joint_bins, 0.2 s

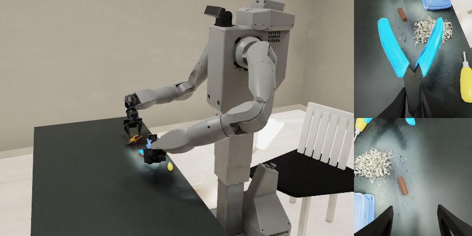R joints -16 -35 27 93 4 -21 70, 553 -122 100, 8 71 -70, 100 -9 2, 53. L joints 52 54 -83 -87 34 -3 52, 528 146 75, -8 -76 -64, -99 11 -1, 18. Camera 959 1704 881, -32 -88 -34, -94 34 0

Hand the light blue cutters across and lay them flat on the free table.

140 123 118 134 124 124 119 163 125 139 128 124 131 125 124 0
